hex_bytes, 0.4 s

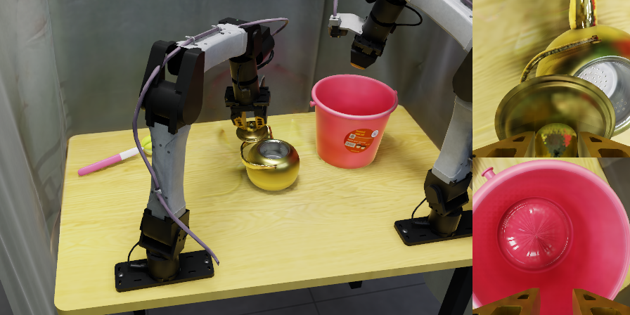R 284 573 1111, -21 93 32, 35 -23 91, 17. L 34 695 1028, 12 99 11, 99 -11 -13, 23. Camera 852, 0 61 79, 100 0 0

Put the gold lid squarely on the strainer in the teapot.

800800800800800800CEA7B68FB8757E4833789CBC
